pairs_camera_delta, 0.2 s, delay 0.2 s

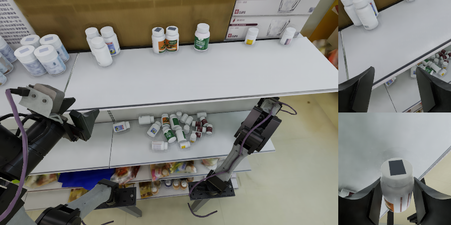R 417 118 947, 6 56 83, 49 71 -51, 46. L -221 -16 449, 36 -73 58, 91 41 -5, 68. Camera 911, -1 -57 -82

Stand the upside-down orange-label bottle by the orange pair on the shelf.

R: position x=-26 y=-19 z=-65 rotation rx=+8.5 ry=+2.5 rz=-3.9 grip=-45 | L: position x=-6 y=+61 z=+11 rotation rx=-2.4 ry=-2.5 rz=+9.4 grip=+1
